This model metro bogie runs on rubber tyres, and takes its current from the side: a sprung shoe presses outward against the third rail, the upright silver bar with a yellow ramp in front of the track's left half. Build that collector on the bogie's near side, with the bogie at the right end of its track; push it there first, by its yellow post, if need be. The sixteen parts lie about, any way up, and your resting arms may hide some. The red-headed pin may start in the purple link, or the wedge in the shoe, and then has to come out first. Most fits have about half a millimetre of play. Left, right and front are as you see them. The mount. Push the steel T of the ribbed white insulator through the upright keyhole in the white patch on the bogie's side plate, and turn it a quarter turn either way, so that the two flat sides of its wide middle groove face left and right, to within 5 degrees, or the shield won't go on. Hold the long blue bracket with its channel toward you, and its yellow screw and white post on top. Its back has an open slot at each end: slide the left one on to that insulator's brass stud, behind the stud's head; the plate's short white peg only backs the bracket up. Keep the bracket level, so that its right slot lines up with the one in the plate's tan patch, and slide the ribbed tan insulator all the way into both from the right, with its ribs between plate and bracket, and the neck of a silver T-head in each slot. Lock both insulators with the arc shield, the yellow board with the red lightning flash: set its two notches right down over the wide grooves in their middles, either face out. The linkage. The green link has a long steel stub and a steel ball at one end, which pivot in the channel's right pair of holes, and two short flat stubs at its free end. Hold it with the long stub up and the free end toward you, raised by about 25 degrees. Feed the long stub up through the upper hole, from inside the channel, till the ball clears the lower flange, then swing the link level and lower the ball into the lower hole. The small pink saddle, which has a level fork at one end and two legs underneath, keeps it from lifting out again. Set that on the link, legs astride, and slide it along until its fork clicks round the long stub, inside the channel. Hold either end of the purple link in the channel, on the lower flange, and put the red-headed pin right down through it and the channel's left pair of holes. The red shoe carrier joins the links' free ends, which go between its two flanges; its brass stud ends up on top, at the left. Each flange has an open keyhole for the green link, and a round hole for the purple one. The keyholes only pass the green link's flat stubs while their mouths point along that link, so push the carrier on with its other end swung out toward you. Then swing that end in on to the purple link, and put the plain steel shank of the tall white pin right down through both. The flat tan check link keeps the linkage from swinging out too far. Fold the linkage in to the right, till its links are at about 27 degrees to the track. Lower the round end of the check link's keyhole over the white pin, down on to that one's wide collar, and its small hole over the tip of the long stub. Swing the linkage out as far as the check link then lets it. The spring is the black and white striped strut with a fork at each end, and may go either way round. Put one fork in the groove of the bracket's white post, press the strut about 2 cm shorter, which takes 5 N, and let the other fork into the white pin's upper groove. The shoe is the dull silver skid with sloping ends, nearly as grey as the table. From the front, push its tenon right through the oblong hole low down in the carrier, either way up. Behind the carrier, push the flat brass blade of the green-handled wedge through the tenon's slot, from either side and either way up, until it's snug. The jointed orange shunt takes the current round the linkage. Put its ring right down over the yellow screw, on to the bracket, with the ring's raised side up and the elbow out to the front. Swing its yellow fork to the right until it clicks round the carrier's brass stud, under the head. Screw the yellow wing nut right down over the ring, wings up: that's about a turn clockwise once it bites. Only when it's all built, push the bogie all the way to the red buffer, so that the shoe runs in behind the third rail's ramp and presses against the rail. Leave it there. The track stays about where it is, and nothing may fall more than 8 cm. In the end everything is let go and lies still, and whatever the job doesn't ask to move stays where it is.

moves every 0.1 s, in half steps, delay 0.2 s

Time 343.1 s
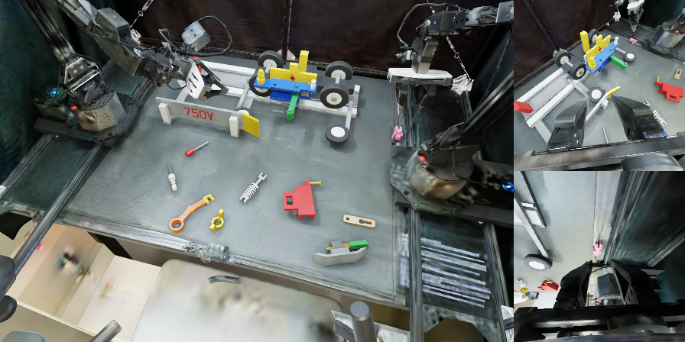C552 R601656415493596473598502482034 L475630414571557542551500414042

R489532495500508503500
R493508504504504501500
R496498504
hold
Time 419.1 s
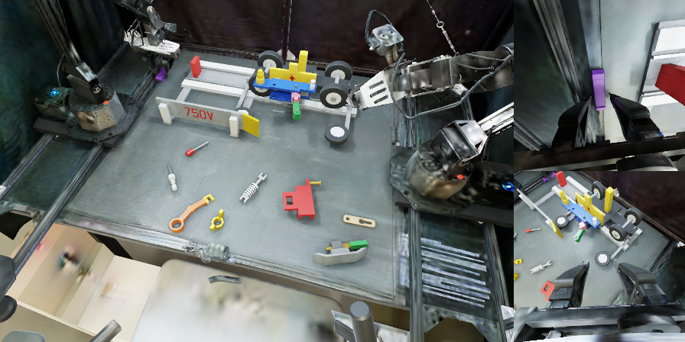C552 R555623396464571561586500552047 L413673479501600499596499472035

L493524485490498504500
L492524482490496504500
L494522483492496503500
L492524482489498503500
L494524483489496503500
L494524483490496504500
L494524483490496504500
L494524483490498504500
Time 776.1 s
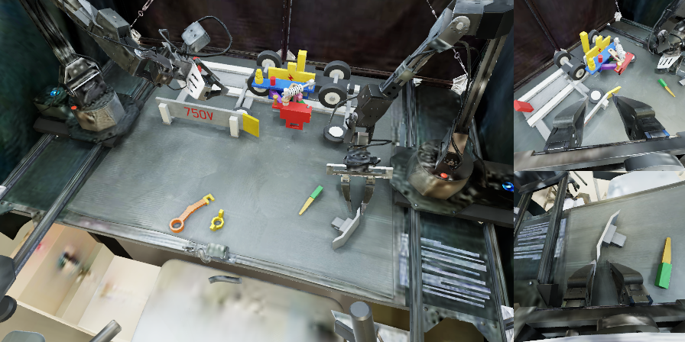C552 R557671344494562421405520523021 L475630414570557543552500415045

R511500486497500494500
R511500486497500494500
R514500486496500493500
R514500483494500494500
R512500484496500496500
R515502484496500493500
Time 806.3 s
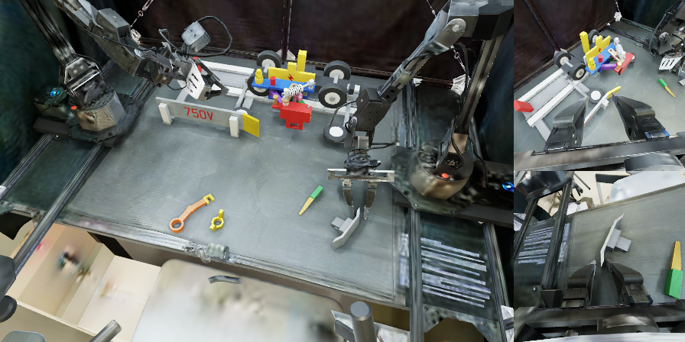C552 R558671341496559420405524522021 L475630414570557543552500415045

R497500503
R497500503
R497500503
hold
R497500503
R497500503
R496500504
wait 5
R500500500500502500479
R500500500500502500479
R500500500500502500491
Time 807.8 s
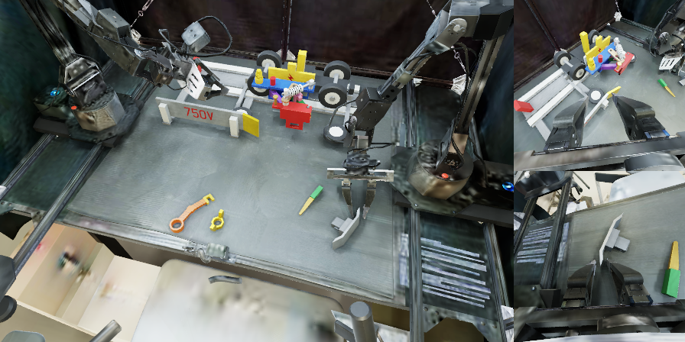C552 R558671342496560420405523522009 L475630414570557543552500415045

R501500499500502500496
hold
hold
R504500498
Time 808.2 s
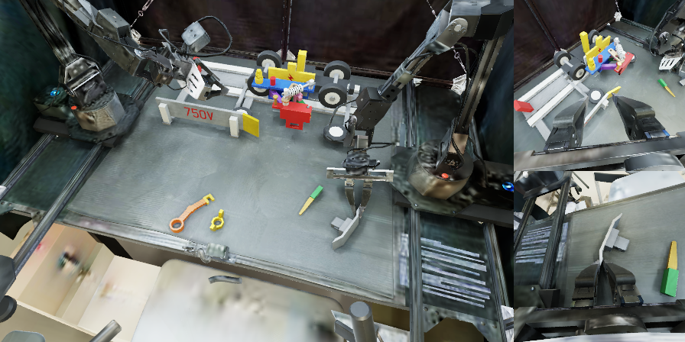C552 R557671342495560420405523523005 L475630414570557543552500415045

hold
R504500498
hold
R506500497
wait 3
R503480500
R501460501
R489450514504508498496
R475452529511518497496
R453466552521534498496
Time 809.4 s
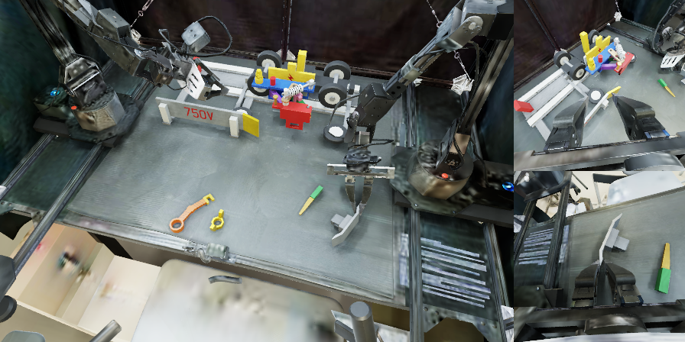C552 R557665343493562422407523527005 L475630414570557543552500415045

R433476574528544499496
R424478588530552501496
R422472594528554505496
R426460595526556508496
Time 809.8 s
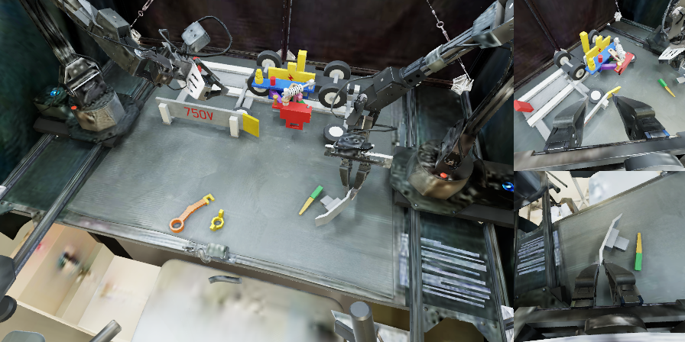C552 R549661353477572434417521551005 L475630414570557543552500415045

R430454599524558509496
R435442601522558512496
R439436602519558515496
R444430599516556518496
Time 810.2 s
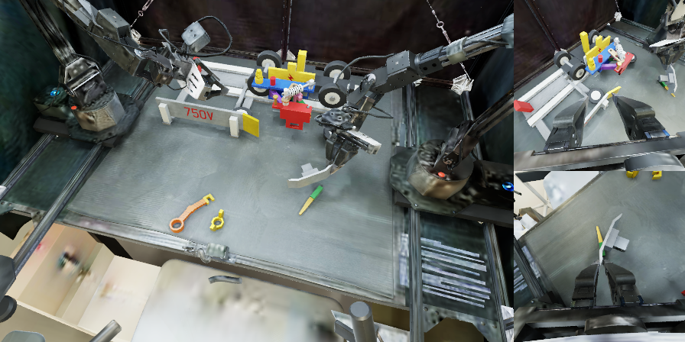C552 R538655369455579457440510580005 L475630414570557543552500415045

R449426597512556520496
R459462577506546517496
R469496562503538514496
R475540537499524510496
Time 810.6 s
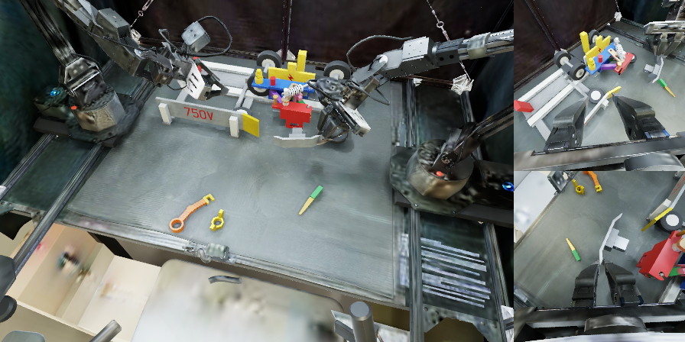C552 R532645384438576480469500595005 L475630414570557543552500415045

R484572520499514507496
R499586516500512500496
R512588517500512494496
R508554527498510496496
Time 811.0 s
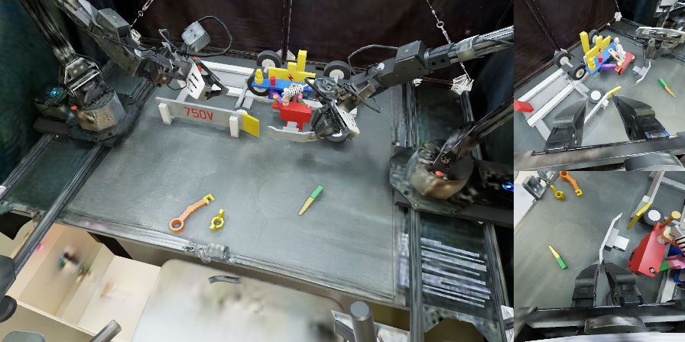C552 R529655389433573487478497597005 L475630414570557543552500415045

R499522535500508500496
R495500526
R493490513502500504496
R489488506
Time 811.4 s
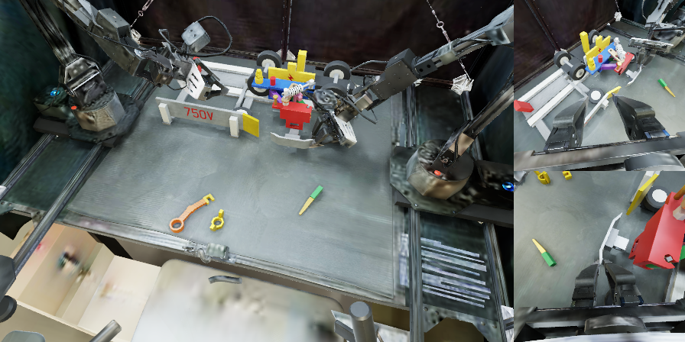C552 R532662392434574490482497598005 L475630414570557543552500415045

R490490507
R489490509
R492492509
R490492507
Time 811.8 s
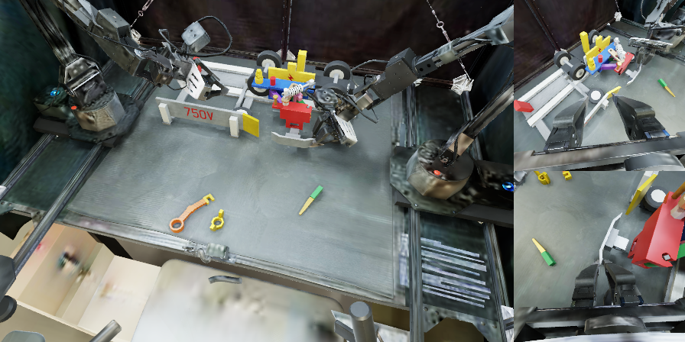C552 R531661392433574489481497598005 L475630414570557543552500415045

R490492507
R490492507
R490490507
R490492507
R490492507
R490492507
R490492507
R490492507
R490492507
R490492507
R490492507
R483486509504500504496
R476478508506498506496
R478480506506498506496
R480484506503498506496
R490492507501500501496
R494498506
R497500506500502500496
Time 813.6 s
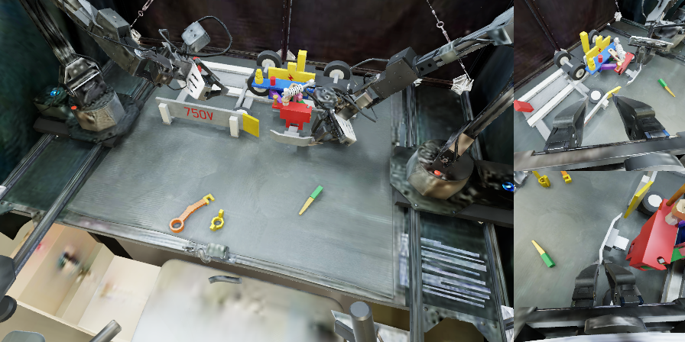C552 R531660392433573490480496598005 L475630414570557543552500415045

R497500506
R497500506
R497498506
R497500506
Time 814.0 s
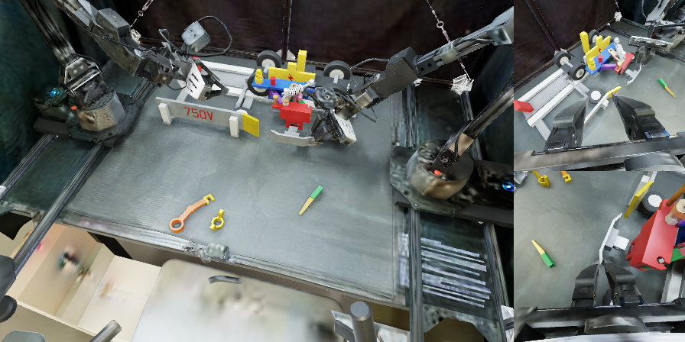C552 R531660393433573490481496598005 L475630414570557543552500415045

R497500503
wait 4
R496500504
R497500503
hold
R497498503
R497498503
R496500507
R495500514
R493502519
R491498519503500500496
R490494513
R493496507
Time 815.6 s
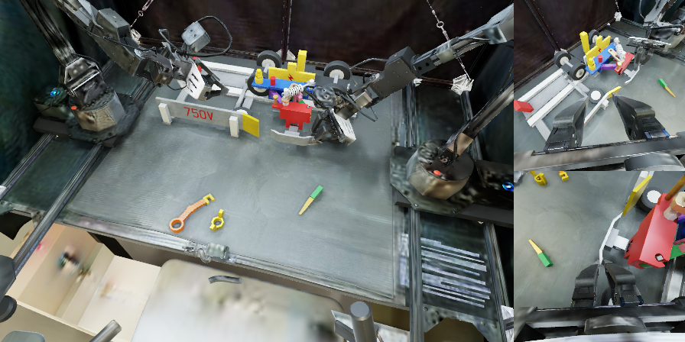C552 R531662394433574490482496598005 L475630414570557543552500415045

R497494503
R500494497
R499494499
R499496499
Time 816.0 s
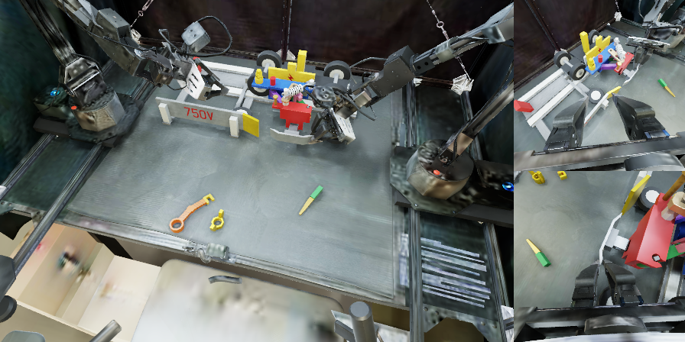C552 R531661395433574491482496598005 L475630414570557543552500415045

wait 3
R499498501
R497496506499498501496
R499496507
R497494509499500504496
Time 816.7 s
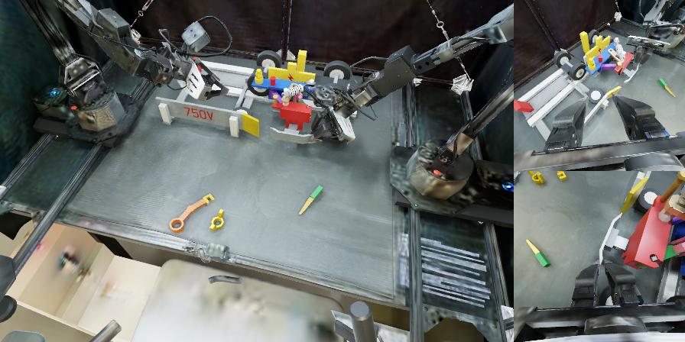C552 R531661395433574491481495598005 L475630414570557543552500415045

R497494511
R497496511
R497498511
R499500510
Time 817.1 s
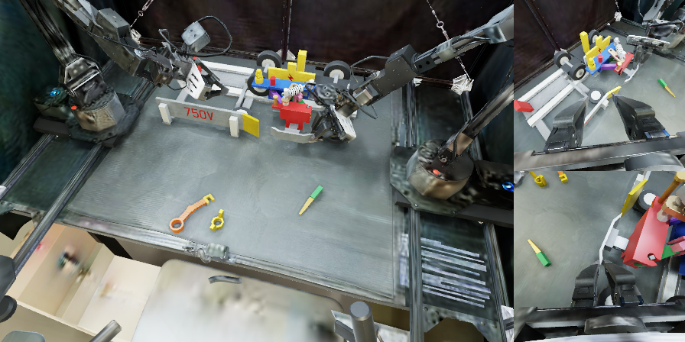C552 R531661395432573490481496598005 L475630414570557543552500415045

R497498509
R497498511
R499498507
R499496504
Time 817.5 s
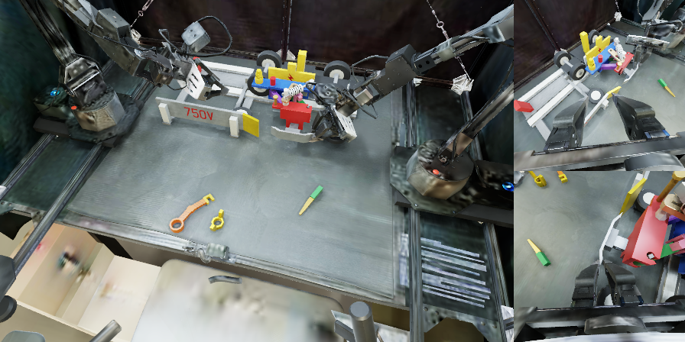C552 R531661396432573490481496598005 L475630414570557543552500415045

R500498506
R499496504
R499496504
R499496504
R499498504
R499498504
R499498504
R499496504
R499498504
R499498504
R499498504
R499496504
R499498504
R499498504
R496494507
R492492512504502501496
R495492509
R497492509503500500496
R497496506
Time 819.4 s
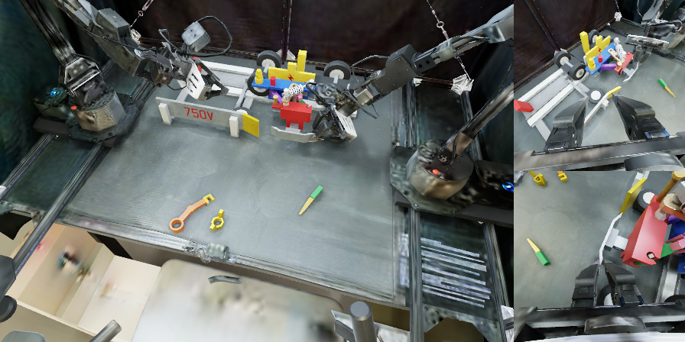C552 R532661396432573491482495598005 L475630414570557543552500415045

R496496507504498498496
R494498506
R490496507
R492494506500500503496
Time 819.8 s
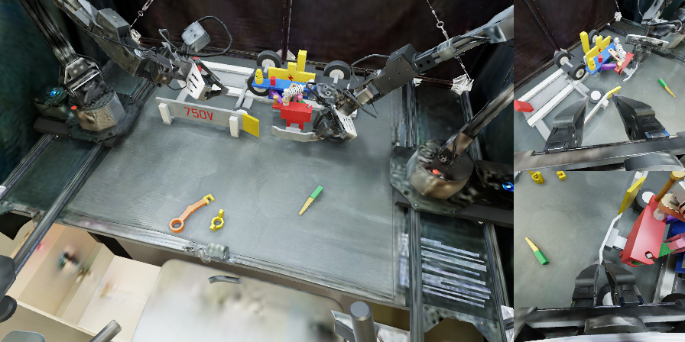C552 R532661397433574491481495598005 L475630414570557543552500415045

R492490506
R496494504
R497494506
R496496507
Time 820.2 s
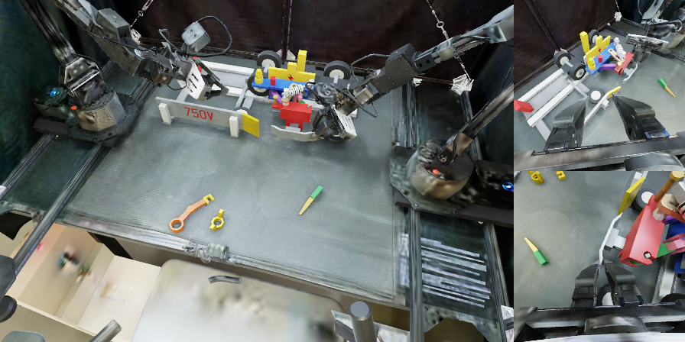C552 R532660397433574491481495598005 L475630414570557543552500415045

R494496506
R496498504
R497500503
hold
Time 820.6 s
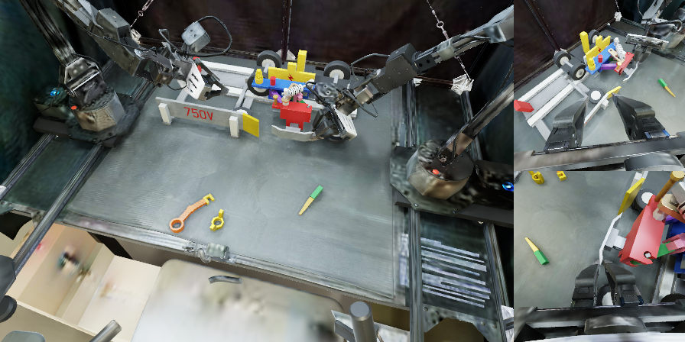C552 R532660397433574491481495598005 L475630414570557543552500415045

hold
hold
hold
hold
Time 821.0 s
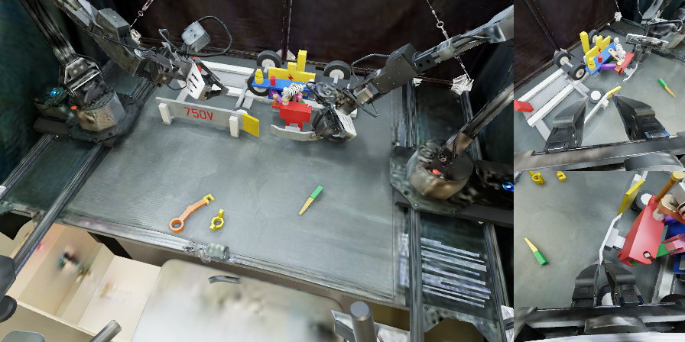C552 R531660397432573491481494598005 L475630414570557543552500415045

hold
R502498507497500497496
R502496513494502500496
R502496516
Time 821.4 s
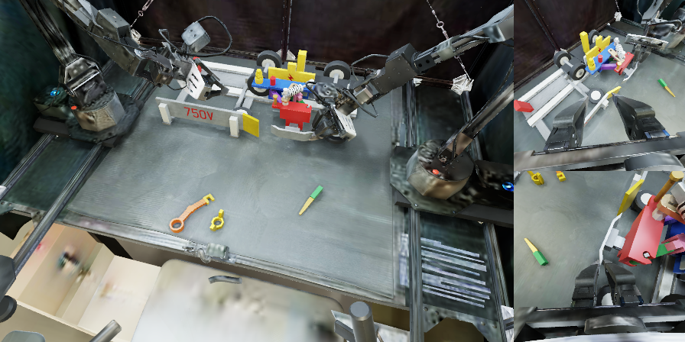C552 R532661397433574491481495598005 L475630414570557543552500415045

R500498517500500500496
R500498517
R500498517
R500498511
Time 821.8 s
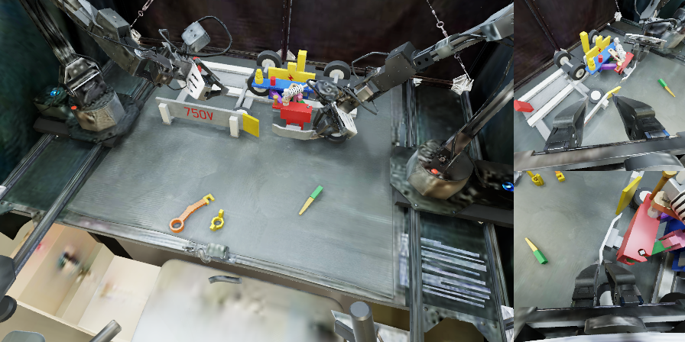C552 R532660399433573490481496598005 L475630414570557543552500415045

R499496507
R499498504
R499498504
R497498503
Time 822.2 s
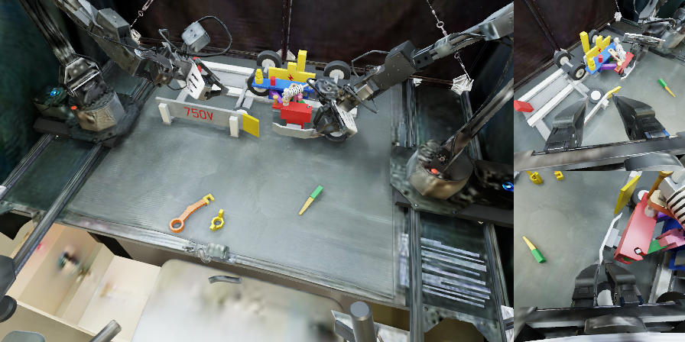C552 R533660399433574490481496598005 L475630414570557543552500415045

hold
R499498504
R497496503
R497498503
R497498503
R497498503
R499498504
R499496504
R497496506
R497496503
R497498503
R499496507
R500496511
R502498516
R499498516
R499498513
R499498516
R499498510
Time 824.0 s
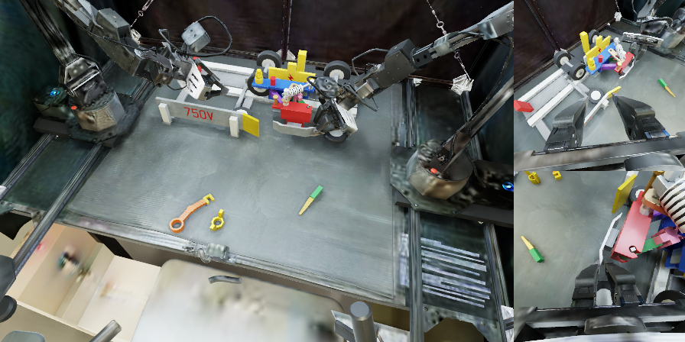C552 R533660401433573490481497598005 L475630414570557543552500415045

R500498506
R500498506
R500496506
R500496506
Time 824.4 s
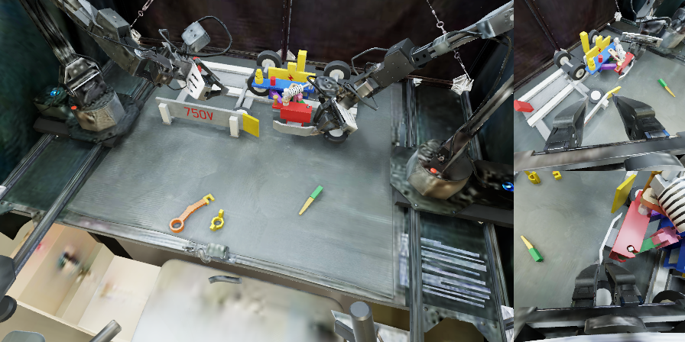C552 R533660402433574489480496598005 L475630414570557543552500415045

R500498506
R500496506
R500496506
R500496506
R499498504
R500496506
R499498504
R499498504
R499496504
R499498504
R500498506
R499496504
R499496504
R499498507
R499496504
R499498504
R499496507
R500498506
R497494506
R497488506503500503496
R497490506503500503521
R499492504503500503521
R499494504501502501515
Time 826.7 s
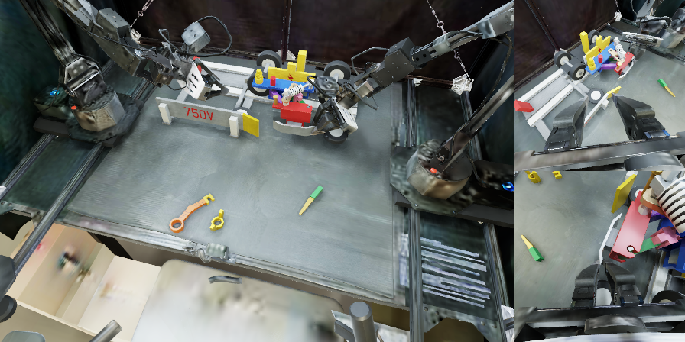C552 R533660402433574490481496598010 L475630414570557543552500415045

R497496500
R497496500
R499496499
R497496500
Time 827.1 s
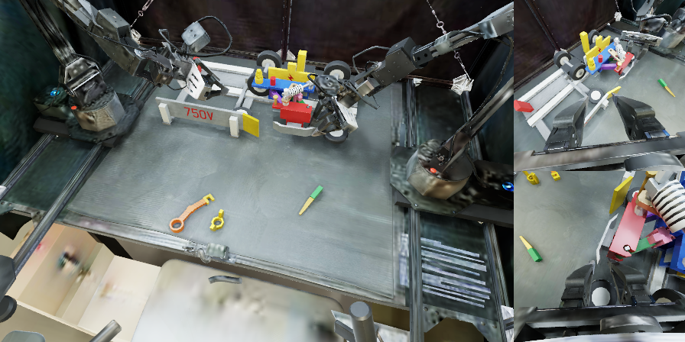C552 R533659402433573491482496598025 L475630414570557543552500415045

R508492497
R520488494499498499500
R530478495
R535476495
R532476498
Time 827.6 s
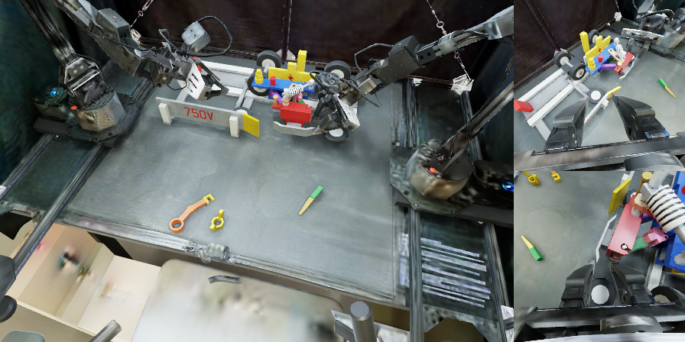C552 R535657403433573491482496598025 L475630414570557543552500415045

R530480495
R515490495
R506498497
R500502497
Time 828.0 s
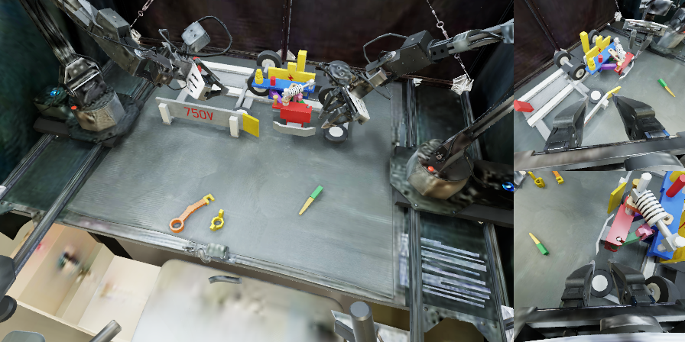C552 R540652404433573491481495598025 L475630414570557543552500415045

R500502497
R500502497
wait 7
R488478483501498501500
R481458462501494501500
R474434431506490500500
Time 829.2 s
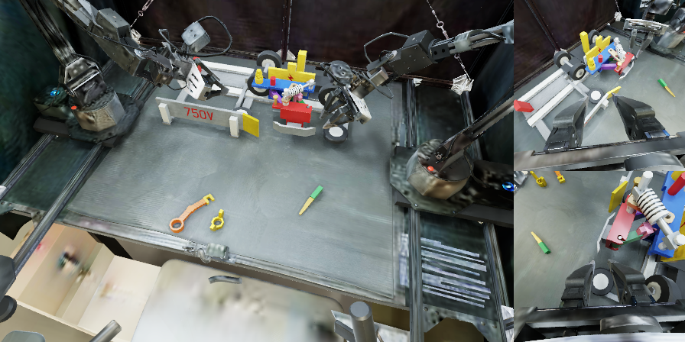C552 R540652403433574490482497598025 L475630414570557543552500415045

R475424410506488497500
R483456401507476487500
R489490404508464477500
R498526407512450464500
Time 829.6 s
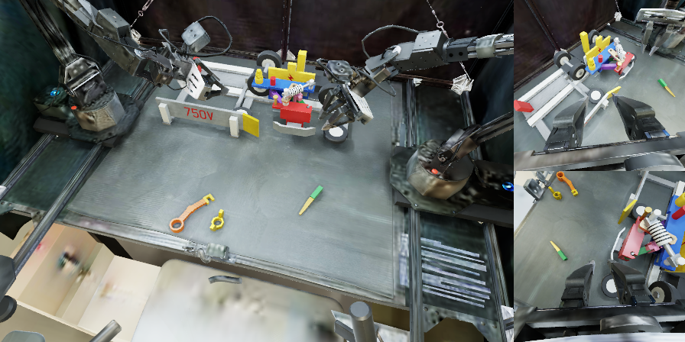C552 R536642389436576486476498597025 L475630414570557543552500415045

R503542409516442457500
R511550419524438457500
R512550429529438458500
R508548442533444465500
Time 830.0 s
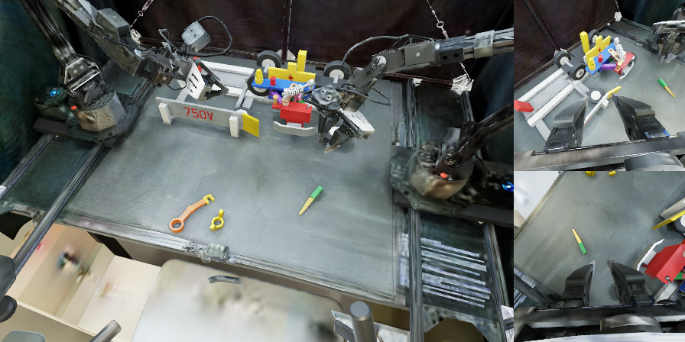C552 R536649372464590476447501585025 L475630414570557543552500415045

R503546450535448472500
R503552467525466482500
R505558480512480490500
R499536499504494498500
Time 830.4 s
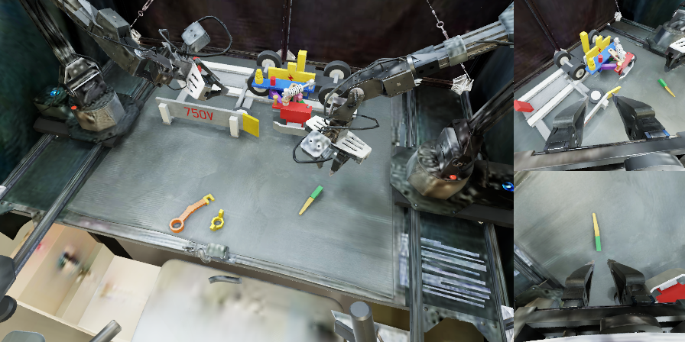C552 R538658362489598485424501565025 L475630414570557543552500415045

R497514506501500501500
R500502506
hold
hold
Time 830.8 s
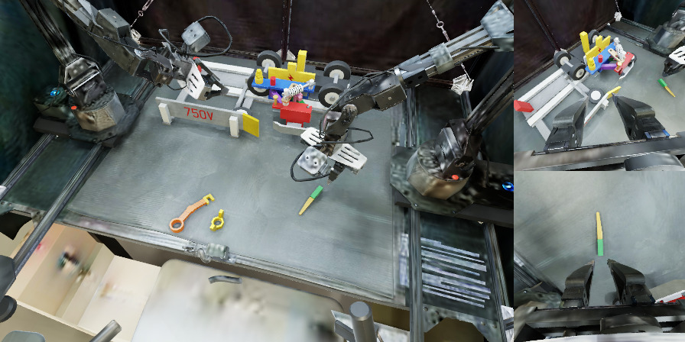C552 R537661362490599487424500565025 L475630414570557543552500415045

R503502503
hold
R504502501
hold
hold
R503502500
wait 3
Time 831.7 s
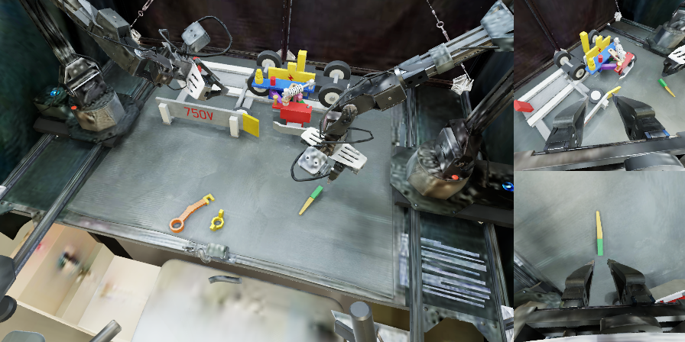C552 R537662363489599487423500564025 L475630414570557543552500415045

R504518496
R507532490501498499500
R507530490
R503530489
R501530490
R500528492
